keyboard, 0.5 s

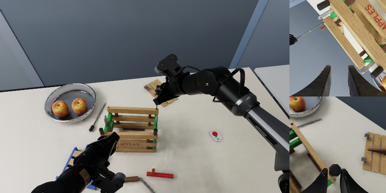R 53 482 440, -51 72 47, 68 0 73, 14. L -95 507 262, 37 50 79, -62 76 -19, 23. Camera 746, 0 76 65, 100 0 0

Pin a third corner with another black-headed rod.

R> a1 f25 w1 x2
